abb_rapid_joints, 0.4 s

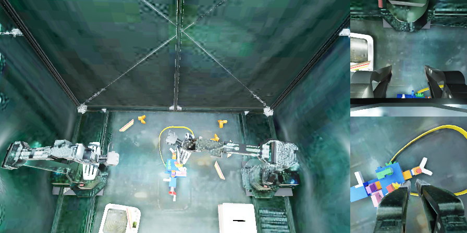R joints -13 5 13 -4 43 10, 107 -12 161, 15 44 -89, 94 -34 -1, 5. L joints -3 -44 26 1 102 -4, 2 336 276, 1 -9 -100, 100 2 1, 51. Camera -226 20 1231, 44 -2 -90, 1 -100 2
T_ROB_R: MoveAbsJ [-13.4,5.0,13.3,-3.5,42.7,9.7], vmax, fine, tool0;
T_ROB_R: g_MoveTo 4.7;
T_ROB_L: MoveAbsJ [-3.0,-43.9,26.4,1.0,102.3,-4.1], vmax, fine, tool0;
T_ROB_L: g_MoveTo 51.5;

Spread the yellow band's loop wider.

T_ROB_R: MoveAbsJ [-18.1,10.7,7.9,-5.7,44.4,14.6], vmax, fine, tool0;
T_ROB_R: g_MoveTo 4.4;
T_ROB_L: g_MoveTo 52.2;
